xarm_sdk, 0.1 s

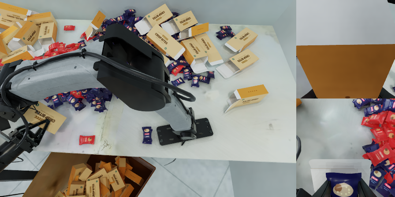R 156 113 157, 41 54 -74, 81 -59 2, 28. L 103 73 88, 71 -69 -17, -45 -62 64, 40. Camera -121 -246 599, 43 -7 -90, -18 -98 -1
right.set_servo_cartesian([156.4, 113.3, 156.9, 178.7, -42.4, 54.9])
right.set_gripper_position(246)
left.set_servo_cartesian([103.4, 72.7, 87.5, 104.7, -48.7, 34.8])
left.set_gripper_position(345)

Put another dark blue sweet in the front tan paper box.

right.set_servo_cartesian([147.4, 104.1, 153.3, 179.7, -36.6, 54.2])
right.set_gripper_position(150)
left.set_servo_cartesian([103.3, 72.7, 87.3, 104.7, -48.7, 34.8])
left.set_gripper_position(333)
